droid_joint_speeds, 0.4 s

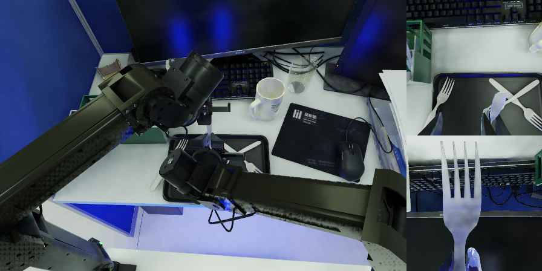R joints 67 110 76 -12 58 -137, 315 61 158, 91 1 -42, 0 100 1, 8. L joints -44 91 96 -65 -26 -37, 327 96 253, 58 1 -82, 0 -100 -1, 31. Camera -2 3 723, 49 11 -87, 7 -99 -9

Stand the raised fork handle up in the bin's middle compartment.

[0.01, 0.14, 0.22, -0.05, -0.01, -0.03, 1.00, 0.00, 0.00, 0.00, 0.00, 0.00, 0.00, 0.64]
